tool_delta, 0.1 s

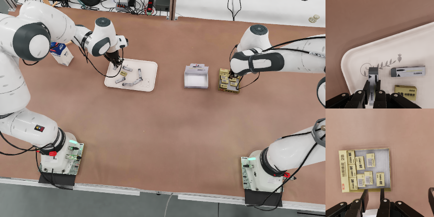R 403 956 635, 2 100 2, -19 2 -98, 26. L -272 1047 760, -1 100 3, 91 2 -41, 14. Camera 1085, 2 91 41, 100 -2 0

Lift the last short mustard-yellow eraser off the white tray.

R496506485498498499501 L500503517497500497487
